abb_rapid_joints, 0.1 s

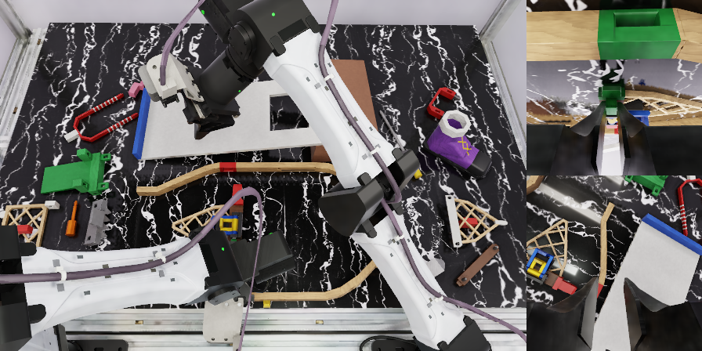R joints 38 153 177 -94 -44 -76, 349 92 189, -23 70 -68, 87 46 18, 26. L joints -69 100 56 -40 -13 113, 185 34 25, 25 0 -97, 2 100 0, 10. Camera -10 -11 724, 45 -1 -89, 0 -100 1
T_ROB_R: MoveAbsJ [38.4,152.7,177.2,-93.9,-43.8,-75.7], vmax, fine, tool0;
T_ROB_R: g_MoveTo 25.8;
T_ROB_L: MoveAbsJ [-68.9,100.3,55.9,-40.5,-13.2,113.2], vmax, fine, tool0;
T_ROB_L: g_MoveTo 10.0;

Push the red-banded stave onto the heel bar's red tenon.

T_ROB_R: MoveAbsJ [38.4,156.4,175.1,-94.2,-44.0,-75.5], vmax, fine, tool0;
T_ROB_R: g_MoveTo 26.0;
T_ROB_L: g_MoveTo 0.0;
